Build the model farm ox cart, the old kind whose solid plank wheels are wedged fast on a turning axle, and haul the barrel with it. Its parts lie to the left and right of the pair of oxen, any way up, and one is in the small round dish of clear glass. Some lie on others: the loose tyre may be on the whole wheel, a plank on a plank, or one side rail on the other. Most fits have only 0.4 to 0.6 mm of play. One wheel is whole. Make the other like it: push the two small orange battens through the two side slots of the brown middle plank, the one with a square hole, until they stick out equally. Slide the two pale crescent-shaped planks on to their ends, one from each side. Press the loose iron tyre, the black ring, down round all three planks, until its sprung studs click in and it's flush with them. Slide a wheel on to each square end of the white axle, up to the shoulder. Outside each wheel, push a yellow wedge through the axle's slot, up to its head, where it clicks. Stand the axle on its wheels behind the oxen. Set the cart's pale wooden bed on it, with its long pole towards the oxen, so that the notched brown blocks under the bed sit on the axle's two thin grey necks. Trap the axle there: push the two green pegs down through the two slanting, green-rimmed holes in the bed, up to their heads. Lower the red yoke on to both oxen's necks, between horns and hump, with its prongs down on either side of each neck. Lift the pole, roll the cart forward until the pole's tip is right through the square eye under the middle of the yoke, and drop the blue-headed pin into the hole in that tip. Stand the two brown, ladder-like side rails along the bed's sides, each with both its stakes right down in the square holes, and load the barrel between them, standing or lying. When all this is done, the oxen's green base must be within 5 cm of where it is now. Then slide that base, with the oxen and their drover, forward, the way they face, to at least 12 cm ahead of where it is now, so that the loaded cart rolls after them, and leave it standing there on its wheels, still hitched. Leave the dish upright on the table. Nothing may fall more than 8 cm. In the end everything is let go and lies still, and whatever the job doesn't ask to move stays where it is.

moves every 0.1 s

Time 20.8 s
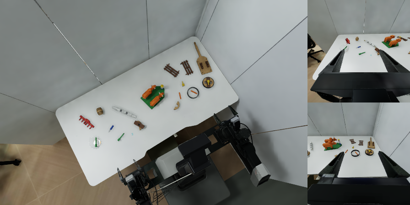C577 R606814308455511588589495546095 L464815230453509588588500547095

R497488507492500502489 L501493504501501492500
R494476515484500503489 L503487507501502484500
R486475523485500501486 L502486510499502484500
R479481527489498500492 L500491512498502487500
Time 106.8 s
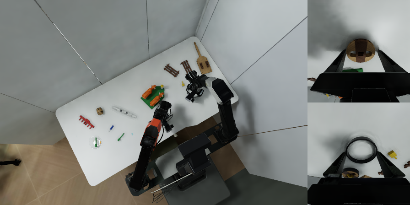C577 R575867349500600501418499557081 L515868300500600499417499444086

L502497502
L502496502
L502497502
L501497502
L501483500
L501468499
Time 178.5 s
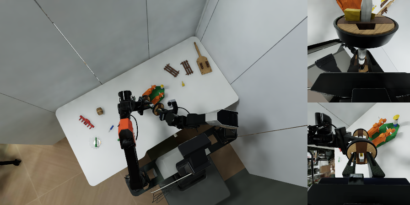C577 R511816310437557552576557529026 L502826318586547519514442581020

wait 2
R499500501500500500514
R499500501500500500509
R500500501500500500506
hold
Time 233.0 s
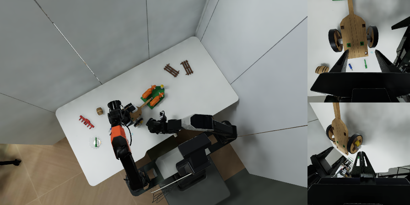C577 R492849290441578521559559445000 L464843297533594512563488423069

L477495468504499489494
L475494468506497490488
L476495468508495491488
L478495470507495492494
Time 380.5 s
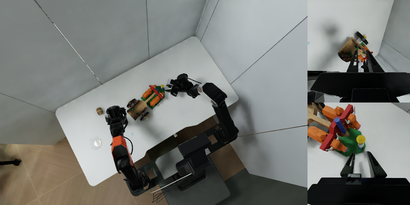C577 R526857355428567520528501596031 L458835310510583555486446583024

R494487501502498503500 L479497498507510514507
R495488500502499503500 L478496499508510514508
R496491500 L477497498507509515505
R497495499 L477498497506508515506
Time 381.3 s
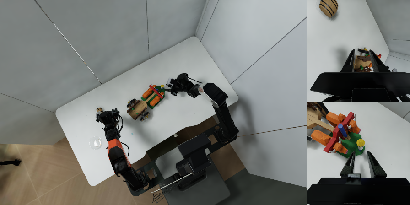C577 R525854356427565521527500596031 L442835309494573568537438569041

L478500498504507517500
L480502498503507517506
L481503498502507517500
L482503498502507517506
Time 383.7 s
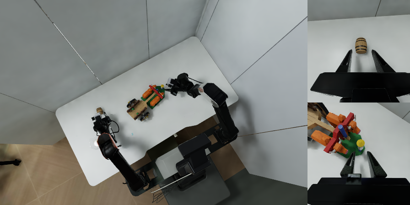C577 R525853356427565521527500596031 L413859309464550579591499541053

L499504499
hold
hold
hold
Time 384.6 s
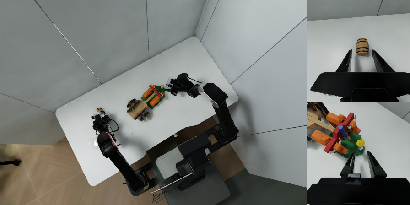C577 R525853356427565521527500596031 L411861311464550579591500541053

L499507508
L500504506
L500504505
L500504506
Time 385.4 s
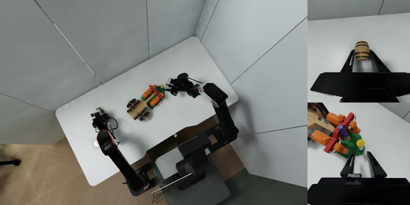C577 R525853356427565521527500596031 L409864315464550579591500541040

L502501501500500499461
L502501500500500499461
L502501501500500500461
L502501501
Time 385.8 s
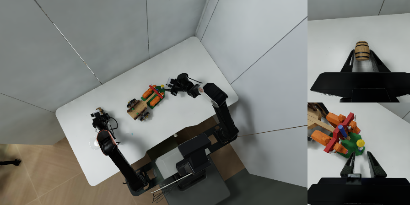C577 R525853356427565521527500596031 L409864315464550579591500541040

L502501501
L501501500
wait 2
L500486500
L501472500
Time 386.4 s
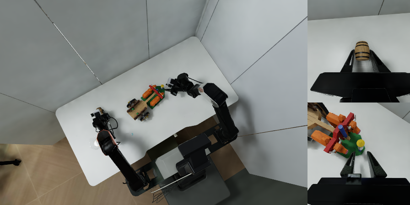C577 R525853356427565521527500596031 L410863315465552578591500541040

L507454501496504505490
L512437504494509511490
L519428507493511514490
L521425508494511515490
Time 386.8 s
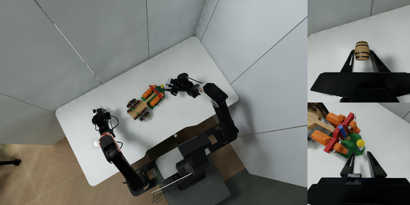C577 R525853356427565521527500596031 L416848314467560573594516529040

L528437508494512514490
L531448507494512513490
L527465505493512512490
L520476504492513512490
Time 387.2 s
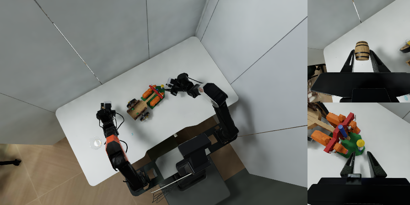C577 R525853356427565521527500596031 L426835316469564570593535509040

L515484503491513512490
L514487502491512511490
L515488503492512511490
L516489503492513511490
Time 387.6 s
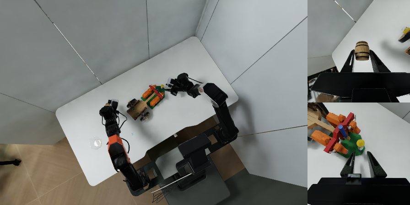C577 R525853356427565521527500596031 L432832316471570565586549486040

L517490503492514511490
L517491502492513511490
L518492502492513511490
L519493503491514510490
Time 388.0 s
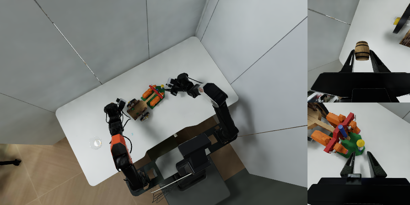C577 R525853356427565521527500596031 L438832316472575560573557463040

L519494503491514510490
L518494504492514510490
L519496503492515510490
L519496503492515510490
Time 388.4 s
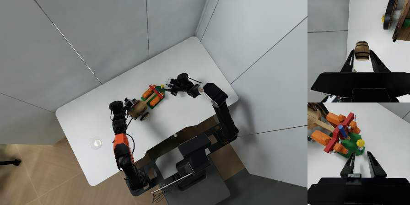C577 R525853356427565521527500596031 L444830317473578557557561444040

L519498502492514510490
L519498503492514510490
L519498503491515509490
L518498503491515509490
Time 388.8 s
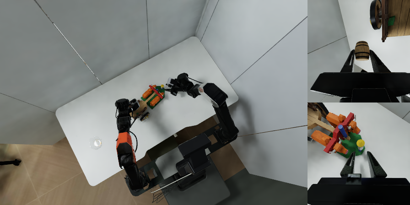C577 R525853356427565521527500596031 L452830317473581551532558425040

L517498503492515510490
L517499502492515509490
L516499502492515509490
L515498503492515509490
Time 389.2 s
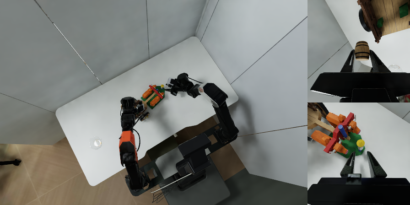C577 R525853356427565521527500596031 L458830318472584547506550414040

L515499502492515509490
L514499502492516509490
L514499502491516509490
L513498502492515509490
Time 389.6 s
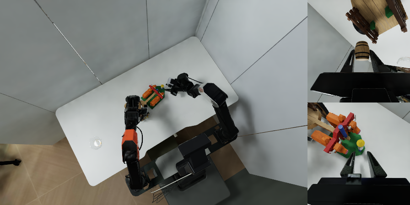C577 R525853356427565521527500596031 L463830318471586542480538410040

L513499503492515509490
L512500502492515509490
L520500503492515509490
L527500502492515508490
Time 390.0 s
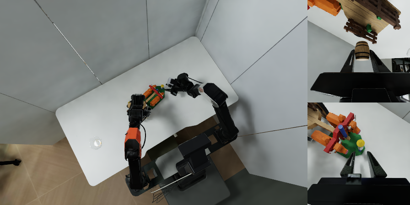C577 R525853356427565521527500596031 L469830318468587538458523412040

L522500503496510505490
L518500503495511505490
L516499502493514508490
L511499502496509505490
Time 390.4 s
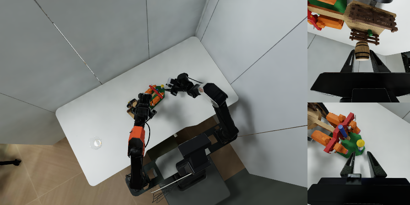C577 R525853356427565521527500596031 L476830319467587537442512419040

L512501501495510505490
L511500501493513507490
L508499502496508505490
L506504502499504502490
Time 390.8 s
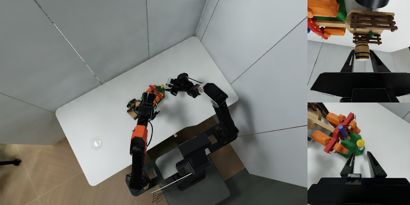C577 R525853356427565521527500596031 L480830319465587535432503427040

L502506501
L501506500499501501490
L501506499499502502490
L502507500
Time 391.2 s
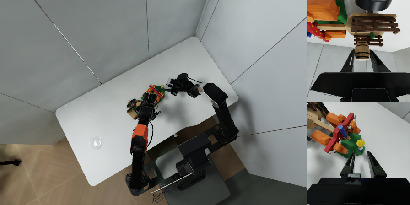C577 R525853356427565521527500596031 L480832320465587535431501428040

L502506500499502501490
L501502500
hold
hold
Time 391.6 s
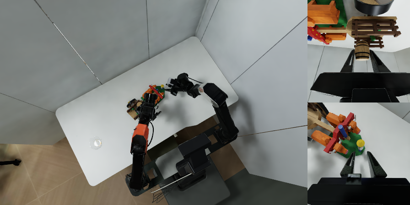C577 R525853356427565521527500596031 L481834319465587535430500429040

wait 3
L498508501
L497516501500499499490
L497514499
L497513499
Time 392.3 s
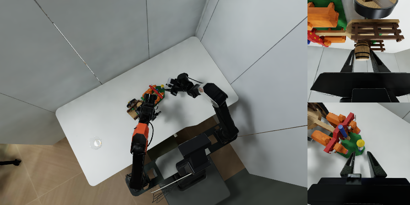C577 R525853356427565521527500596031 L481838320465587535430500429040

L498514500
L499515499
L499511499
L499509499
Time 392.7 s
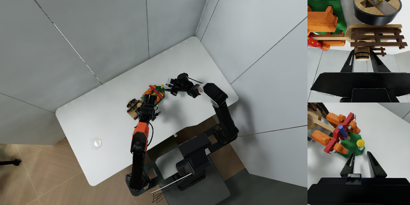C577 R525853356427565521527500596031 L481842320465587535430500429040

L499508500
L499509500
L499508500
L499508499
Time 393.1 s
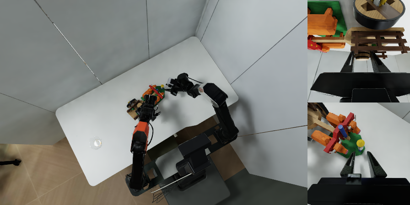C577 R525853356427565521527500596031 L481845320465587535430500429040

L498509499
L499506499
L499504499
hold
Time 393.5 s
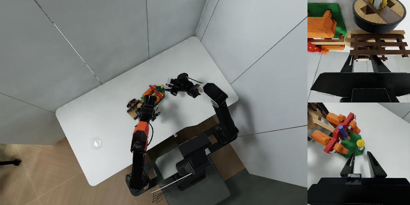C577 R525853356427565521527500596031 L481846320465587535430500429040

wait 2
L499502500
L499502500500500500514
L499502500500500500511
L499501500500500500508
hold
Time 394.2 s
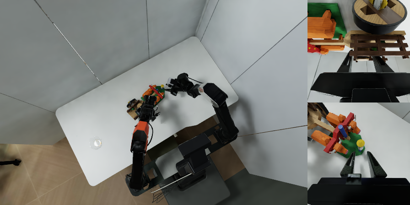C577 R525853356427565521527500596031 L480847320465587535430500429050

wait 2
L504490498
L507479496
L509466494
L512456494503500500500
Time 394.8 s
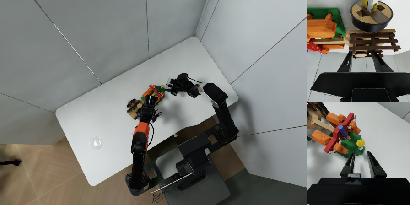C577 R525853356427565521527500596031 L482841317464588532430497428050

L512451494504500500500
L512451493503501500500
L508468496
L505485500
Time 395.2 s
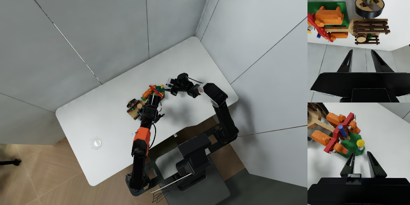C577 R525853356427565521527500596031 L485827315465587535430500429050

L502495500
hold
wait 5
R494503501
R489506502
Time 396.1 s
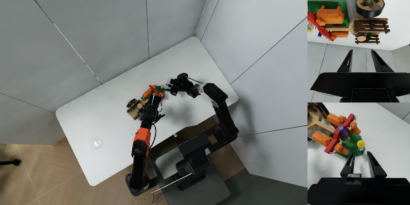C577 R523853356426564521527500596031 L486826315465587535430500429050

R487507501
R490509500
R491507501
R494503502
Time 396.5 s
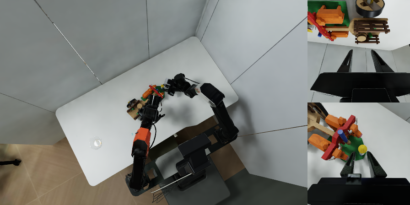C577 R520855356426564521527500596031 L486826315465587535430500429050

R495504502
R495505502
R494507501
R495506501
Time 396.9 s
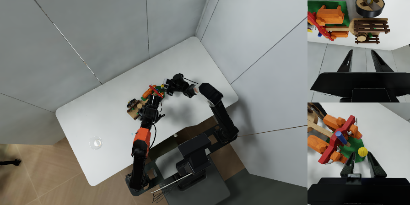C577 R518857356426564521527500596031 L486826315465587535430500429050

R497503501500500500469
R498501501500500501469
R499501500499499501483
R499500500499499501483
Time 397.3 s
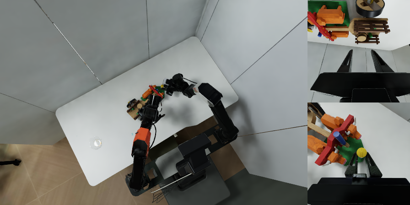C577 R517858357426564521527499596018 L486826315465587535430500429050

R499500500499500500483
hold
hold
hold
